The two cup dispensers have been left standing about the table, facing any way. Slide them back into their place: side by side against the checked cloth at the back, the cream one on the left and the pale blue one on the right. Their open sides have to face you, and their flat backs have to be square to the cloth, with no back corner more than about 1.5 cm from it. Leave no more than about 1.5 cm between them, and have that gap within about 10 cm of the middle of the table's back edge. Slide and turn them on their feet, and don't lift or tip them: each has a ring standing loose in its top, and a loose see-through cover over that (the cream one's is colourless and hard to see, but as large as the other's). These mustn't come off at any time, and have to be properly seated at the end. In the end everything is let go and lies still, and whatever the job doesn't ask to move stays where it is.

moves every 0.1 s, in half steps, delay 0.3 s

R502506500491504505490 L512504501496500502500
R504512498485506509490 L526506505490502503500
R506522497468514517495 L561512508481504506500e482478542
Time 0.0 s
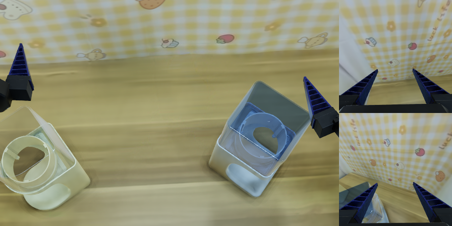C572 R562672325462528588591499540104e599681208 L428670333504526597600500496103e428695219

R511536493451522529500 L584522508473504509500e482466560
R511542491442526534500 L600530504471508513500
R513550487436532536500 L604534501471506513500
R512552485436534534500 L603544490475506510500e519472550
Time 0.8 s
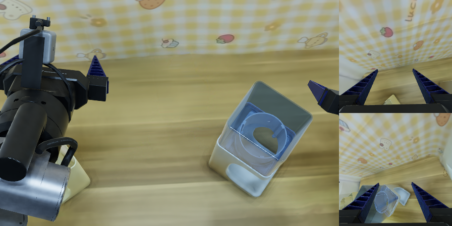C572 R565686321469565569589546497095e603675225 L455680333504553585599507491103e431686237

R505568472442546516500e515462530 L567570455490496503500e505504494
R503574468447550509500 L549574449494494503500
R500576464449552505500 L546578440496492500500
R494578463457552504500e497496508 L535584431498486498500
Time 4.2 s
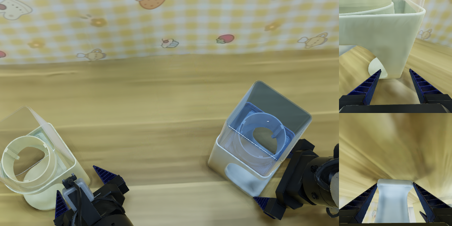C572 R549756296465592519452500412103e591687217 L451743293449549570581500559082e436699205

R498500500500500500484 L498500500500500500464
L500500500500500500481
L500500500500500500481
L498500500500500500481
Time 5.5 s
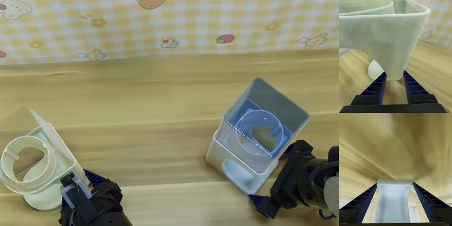C572 R548756297466592521446500416103e588689216 L450743294449549570581500559045e435699205

R456494534502532500490 L525498515502506500490
R450494537502532502490 L527498515500508500490e502496524
R450496541502532502490 L528498517500508500490e499496528
R447496543502530502490 L526496519502508500490
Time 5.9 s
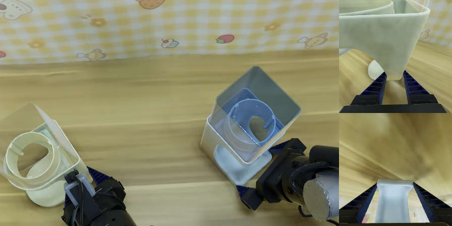C572 R542756301472592527432500427103e582692216 L452743296451549572583500556045e436699207

R449496543500530500490 L526498519500508500490
R449498545500528500490 L532498519500508500490
R449498549500526502490e469496549 L534498520502508500490
R451498551500526500490e476490556 L534498520500510500490e503494528
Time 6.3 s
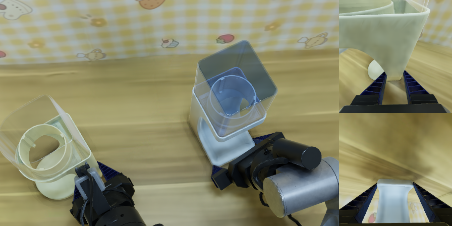C572 R532756309479592534416500446103e570696220 L457743299455549574585500552045e436698211

R456498554502524498490 L534498520500510500490e501492532
R450498553502524500490 L534496522502510500490
R452498555500522500490 L534498522502510500490
R461498548500518500490e478476558 L534498518500510500490
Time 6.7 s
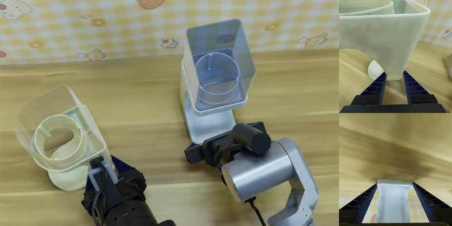C572 R522756319486592537406500465103e561696230 L464743303460549577589500547045e438698215

R472500541502514500490e493476554 L531498515500508500490
R487502529502508498490 L521498510e499490526
R492500517 L515498508500504500490e493490527
R497498510e506490519 L506496505
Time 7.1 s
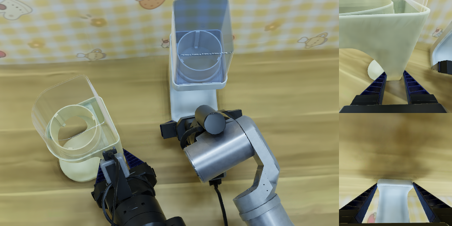C572 R512756329491592539402499480103e552693240 L469743306464549579591500541045e439697218

R501498506e511492513 L502496502
R504500504
R504500502
R504498502
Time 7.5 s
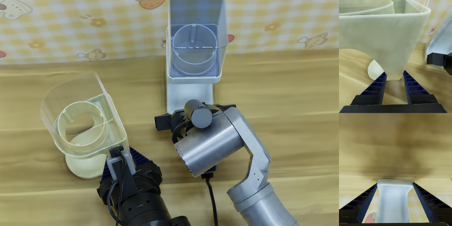C572 R510756332493592539402500482103e551690244 L472743307466550580592500539045e439695222

R504498502
hold
hold
hold
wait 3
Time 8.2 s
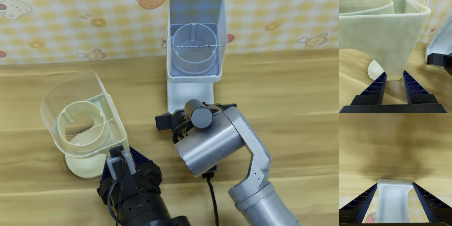C572 R510756332493592540402500482103e552690244 L472743308466549580592500539045e439695222

hold
R500500504
R501502508
R501500510
R501500508e522484524
R499500506e527482529
R501502506
R495502506
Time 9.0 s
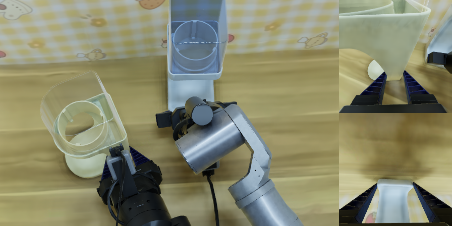C572 R510756334492591540401499483103e552689246 L472743308466549580592500539045e439695222

R497500506
R498500504e510488517
R498500504e512486519
R500502504
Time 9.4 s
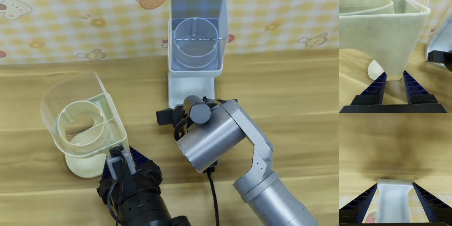C572 R511756335493591540401500483102e555687249 L472743308466549580592500539045e439695222

hold
hold
hold
hold
